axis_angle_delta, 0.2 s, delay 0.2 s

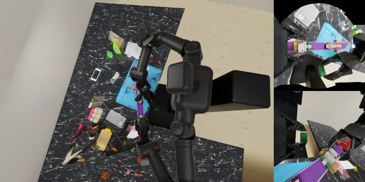R 106 103 119, -65 61 -45, 61 6 -79, 52. L 202 235 108, 14 -48 -87, -96 -28 0, 62. Camera 245 211 1259, 4 -19 -98, -98 -21 0

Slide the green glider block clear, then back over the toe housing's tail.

right position: 1.4 2.6 0.9; rotation: 0.25 -0.95 0.17 17.4; gripper: 4.5
left position: 0.0 0.0 0.0
